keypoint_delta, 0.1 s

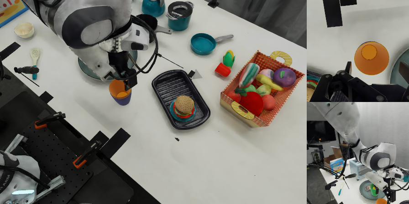R -115 551 356, -9 99 -9, -70 0 72, 88. Camera 684, 0 89 45, 100 0 0

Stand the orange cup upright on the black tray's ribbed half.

R500528499499500500499501500
